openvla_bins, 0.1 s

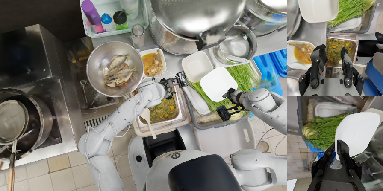R 412 -2 1087, -22 -12 97, -58 -78 -23, 4. L 141 -40 1107, 49 -15 86, 35 94 -4, 44. Camera 1222, 0 -5 -100

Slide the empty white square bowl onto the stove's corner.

108 130 130 127 123 118 0 113 133 125 116 130 106 93
